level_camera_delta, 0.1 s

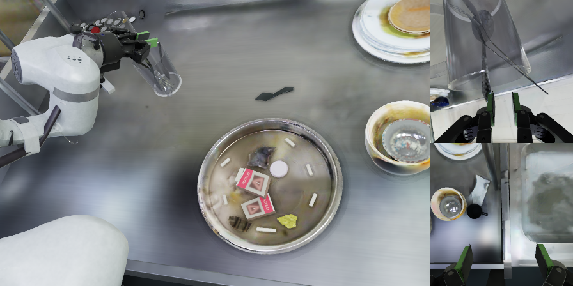R 417 337 260, 8 90 43, 98 0 -18, 88. L -344 545 771, 51 53 68, -66 -26 71, 27. Camera 721, -23 78 58, 96 28 0

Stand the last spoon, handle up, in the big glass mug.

R500500500500500500501 L488476481499500500506
